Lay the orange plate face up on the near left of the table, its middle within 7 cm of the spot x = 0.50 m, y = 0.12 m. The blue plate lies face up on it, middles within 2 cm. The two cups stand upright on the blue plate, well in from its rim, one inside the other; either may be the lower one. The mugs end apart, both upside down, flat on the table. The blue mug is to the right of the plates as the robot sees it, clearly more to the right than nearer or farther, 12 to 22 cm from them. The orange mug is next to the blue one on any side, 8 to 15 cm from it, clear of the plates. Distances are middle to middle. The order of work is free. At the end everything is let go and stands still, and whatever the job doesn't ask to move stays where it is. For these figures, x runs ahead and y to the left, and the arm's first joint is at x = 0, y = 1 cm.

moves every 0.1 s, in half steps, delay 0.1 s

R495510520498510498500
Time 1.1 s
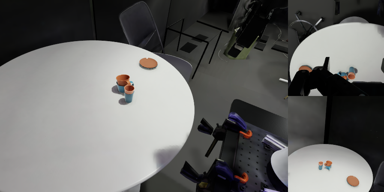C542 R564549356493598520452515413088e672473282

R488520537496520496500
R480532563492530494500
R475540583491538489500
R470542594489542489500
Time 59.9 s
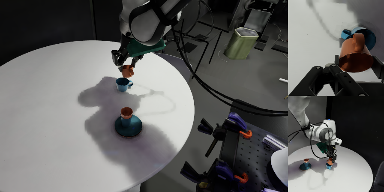C542 R496607411491599513415500447058e581478345

R528504506459544483490
R526508506459544485490
R524510505457546487490
R522510503457546489490
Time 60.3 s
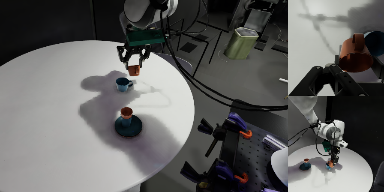C542 R503608414501600496406500465058e581482350

R520508503456546491490
R518508503454544493490
R518508503454544495490
R516508503454546497490
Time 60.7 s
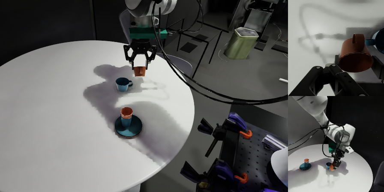C542 R510611417503597476401500485058e582488358

R516510503454546499490
R514508501454546501490
R514508501454544503490
R512506501454544505490
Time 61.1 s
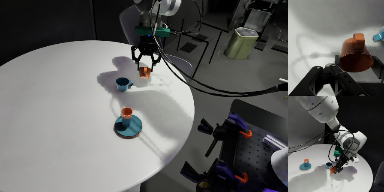C542 R516615420497590457400499506058e584496367

R512506501453544507490
R512506501453544509490
R512504503453544511490
R504506500457536511490
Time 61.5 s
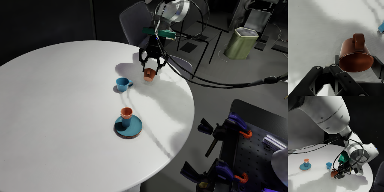C542 R522620422484580442404499526058e589504375

R496510498461530512490
R482510493469520510490
R475510488473512508490
R473502488482506505490
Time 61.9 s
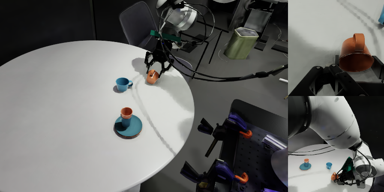C542 R526624423471569434408499539058e594511381

R471500486486504501490
R473498486490504499490
R475500486492504500490
R477500487492504498490
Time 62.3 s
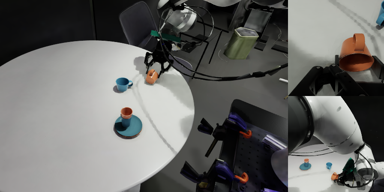C542 R525624423469566431408498539058e595515382

R479500487492504498514
R479498487494504498506
R483500489506502494506
R486496493519502489500
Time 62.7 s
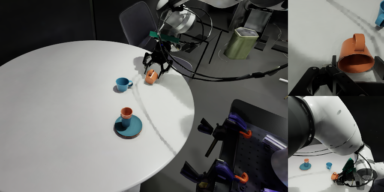C542 R523626422469565430408500540065e594516382

R490488497535502484500
R502482494545500479500
R517474489552498473500
R529466484554498471500
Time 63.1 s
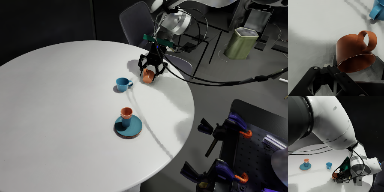C542 R518630423471575441409498542064e590512379

R535466482554498469500
R541466480554498471500
R543468481554498471500
R543468483554500473500
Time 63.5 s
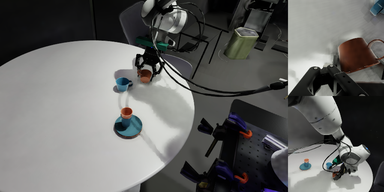C542 R516630423482591462409499541064e584499369

R543468483554500473500
R541468484554500475500
R539468484554498475500
R537468484552498475500
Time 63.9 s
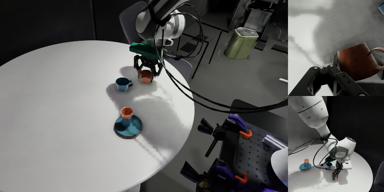C542 R517630423495599488409500541064e578492357

R535466486552500477500
R533466488552500477500
R533468490551500479500
R531470490551500479500
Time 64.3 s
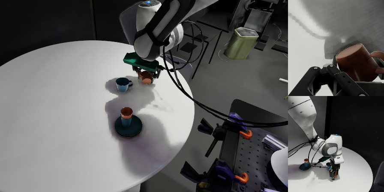C542 R518630422508599514409501541064e570490344

R529474492551498479500
R526482496551498479500
R522486499551498479500
R522490503551498479500
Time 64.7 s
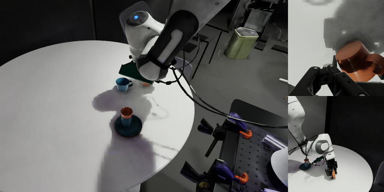C542 R519627420519590539409501541064e562492327

R522492505547498481500
R522494507545500481500
R524496507531500488500
R528498508519502491500
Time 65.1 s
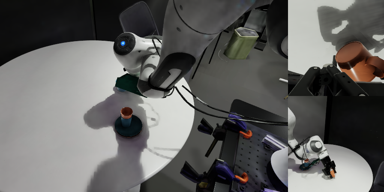C542 R518626420526576559408500540064e554501311

R528502508506502494500
R530502508
R530504508
R530504508
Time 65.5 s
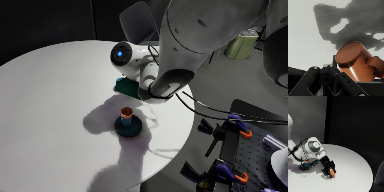C542 R518626420527572564408499540064e553505305

R528504506
R524504501
R518502497
R512502493
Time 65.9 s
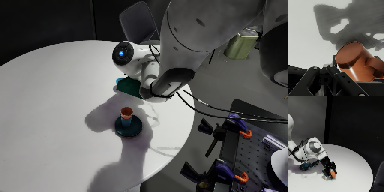C542 R520626422528571564409500540064e553505306

R509502491
R507502490
R507502490
R507502490
R507502490
R507502490
R507502490
R507502490
R505502490
R505502490
R505502490
R505502490496500502523
R505502490498500502523
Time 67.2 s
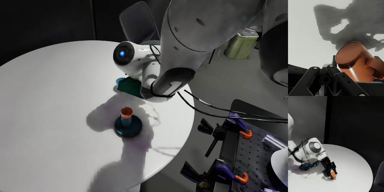C542 R521626422529571564409500541066e553505307

R503476490498500502520
R492444496498500502511
R486416499
R490398499
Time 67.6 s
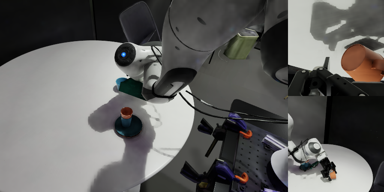C542 R523626421529572563409501541087e553504307

R496414496
R498438492
R501462490
R500474492
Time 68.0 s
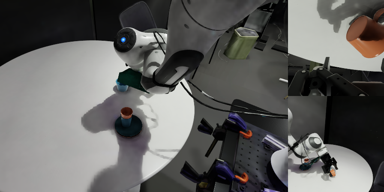C542 R521617422528573562409499542087e556498307

R500476496
R498476496
R498478498
R498484498
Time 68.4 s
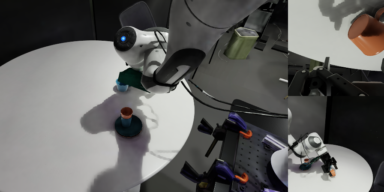C542 R522616421529572563409500541087e557497306

R500490498
hold
hold
hold
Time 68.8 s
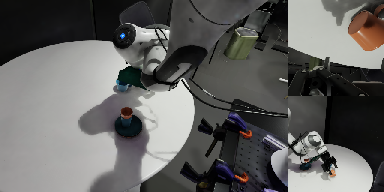C542 R522614421529572563409501541087e557496305

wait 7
R496494500494494506500
R494484498489488509500
R492486496477476515500
R493488492469470520500
R495494490463464522500
